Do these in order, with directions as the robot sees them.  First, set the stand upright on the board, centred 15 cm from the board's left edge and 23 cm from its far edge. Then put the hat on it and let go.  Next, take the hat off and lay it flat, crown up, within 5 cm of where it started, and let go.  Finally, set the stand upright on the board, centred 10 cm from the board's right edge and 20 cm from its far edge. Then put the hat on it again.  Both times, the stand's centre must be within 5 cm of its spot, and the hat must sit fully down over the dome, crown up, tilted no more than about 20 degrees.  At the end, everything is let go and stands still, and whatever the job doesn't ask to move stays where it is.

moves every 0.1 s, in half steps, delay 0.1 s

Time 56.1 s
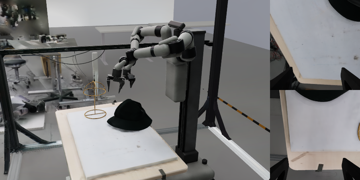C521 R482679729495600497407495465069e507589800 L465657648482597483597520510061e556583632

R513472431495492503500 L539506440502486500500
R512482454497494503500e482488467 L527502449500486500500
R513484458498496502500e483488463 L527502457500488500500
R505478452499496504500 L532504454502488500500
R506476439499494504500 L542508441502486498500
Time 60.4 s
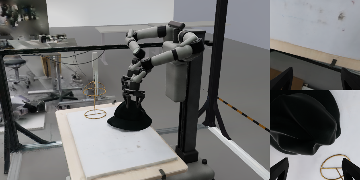C521 R488670679487598485414481453069e493592761 L493662599490597478586520547061e580581626

R491564490
R497550497
R501534496
R495528489
R493534489
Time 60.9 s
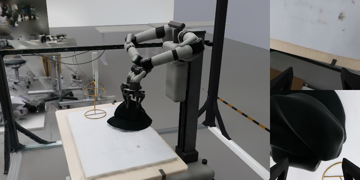C521 R487680678486598485414481453069e492598759 L493662599490597478586520547061e580581626

R497534497
R499518496498500500460
R499506496498500500460
R500502500500500500460
R500502500500500500465
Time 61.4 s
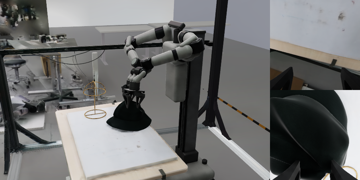C521 R486685677487598484414481453019e492601758 L493662599490597478586520547061e580581626

R500502500500500500481
R498502500500500500486
R500502500500500500489
R498500500500500500489
R500500500500500500490
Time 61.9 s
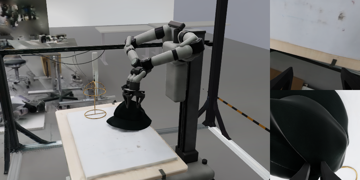C521 R486685677487598484414481453011e492601758 L493662599490597478586520547061e580581626

R500480500
R500462498
R500432500
R499408496
R500420498
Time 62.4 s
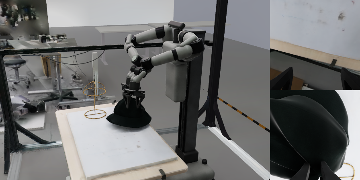C521 R486677677487598484414481453011e492598759 L493662599490597478586520547061e580581626

R500444500
R503472503
R504484501
R504492501
R506492499
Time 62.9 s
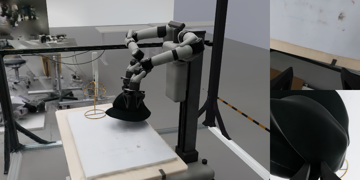C521 R485669677486598484414480453011e493591760 L493662599490597478586520547061e580581626

R506492499
R506492499
R504494499
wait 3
R493482504
R485466507500502500490
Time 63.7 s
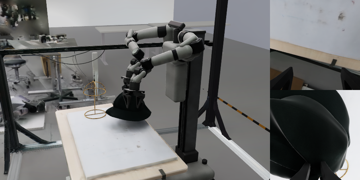C521 R486667677487598485414481453011e494588761 L493662599490597478586520547061e580581626

R470436511498504502490
R464420514498504502490
R457404518498506502490
R454400521498506502490
R448398524498508502490
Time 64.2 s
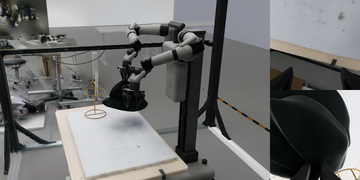C521 R479647681487598485412481456011e499576766 L493662599490597478586520547061e580581626

R441400528498508502490
R431404532498510502490
R426408534501510504490
R416420538501512504490
R411428541499512504490
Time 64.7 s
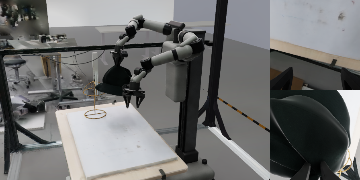C521 R464625689486598486409482463011e507565772 L493662599490597478586520547061e580581626

R415454542499512504490
R423474538499512504490
R430486535500510500490
R456492522
R452496523500506502490
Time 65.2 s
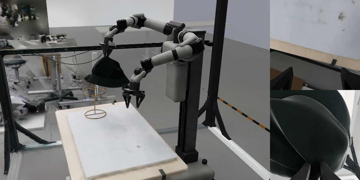C521 R447616698484598487406480472011e508563773 L493662599490597478586520547061e580581626

R446498525500504500490
R426494535500510502490
R451500528500508502490
R457506520500506500490
R447508520502504500490
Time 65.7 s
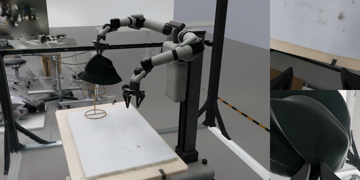C521 R436615703483598487405480476011e507565772 L493662599490597478586520547061e580581626

R427510537502510500490
R442538532500508500490
R459564520500504500490
R470576513502502500490
R480578511
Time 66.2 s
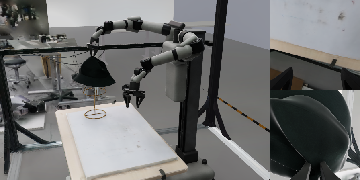C521 R424622709483598488404480481010e503570771 L493662599490597478586520547061e580581626

R486580509
R494588508e478542511
R501560504e484532510
R497554507
R491544506
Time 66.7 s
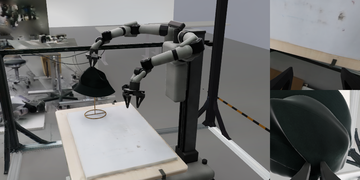C521 R423638710483598489403482481010e498578772 L493662599490597478586520547061e580581626

R495552503
R499540504
R499532504
R498532502
R498536502
